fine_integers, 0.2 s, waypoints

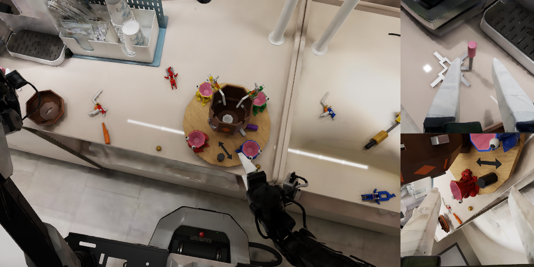R 323 -64 120, 71 40 -58, -50 -28 -82, 70. L 473 664 116, 62 60 -50, 69 -72 0, 34. Camera 164 24 935, 27 5 -96, 17 -99 0
32338,-6424,12014,-19407,11350,-5820,6952,47281,66409,11557,-22610,-9121,-13030,3437

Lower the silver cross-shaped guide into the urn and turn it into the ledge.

32340,-6434,12016,-19400,11350,-5822,7012,48561,67761,10535,-22774,-9070,-12969,3438
